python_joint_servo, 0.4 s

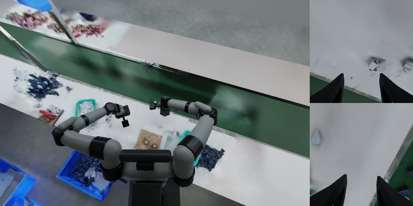R joints -70 30 -85 -93 22 54 -43, 427 -94 79, 1 0 -100, 100 -9 1, 35. L joints -59 64 -76 -111 -50 -18 -55, 411 208 101, 25 8 -97, -33 94 -1, 42. Camera -136 -44 1198, 50 2 -86, 0 -100 -2
right.servo_j([-1.216, 0.516, -1.481, -1.618, 0.382, 0.939, -0.749])
right.gripper.move(0.035)
left.servo_j([-1.038, 1.126, -1.320, -1.933, -0.871, -0.311, -0.959])
left.gripper.move(0.042)

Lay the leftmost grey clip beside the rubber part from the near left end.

right.servo_j([-0.897, 0.527, -1.248, -1.870, 0.685, 1.391, -0.227])
right.gripper.move(0.036)
left.gripper.move(0.043)
